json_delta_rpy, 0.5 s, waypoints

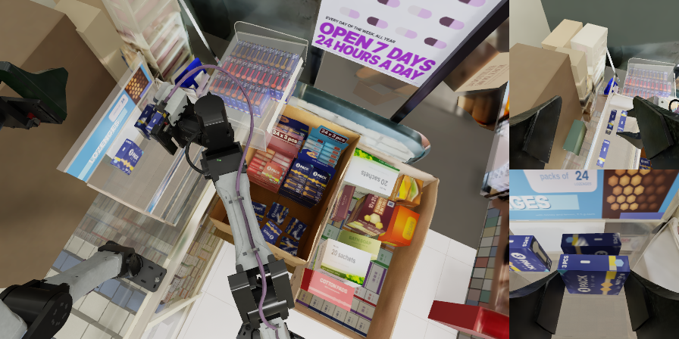R 352 253 590, -1 99 -16, 100 1 -3, 68. L 256 315 875, 94 33 -8, 34 -94 0, 87. Camera 159 -87 1228, 27 13 -95, 43 -90 0

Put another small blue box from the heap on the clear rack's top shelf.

{"right": {"position": {"x": -3.7, "y": 3.6, "z": 4.2}, "rotation": {"roll": 1.4, "pitch": -0.9, "yaw": 0.5}, "grip": 0.73}, "left": {"rotation": {"roll": 0.0, "pitch": 0.0, "yaw": -0.1}}}
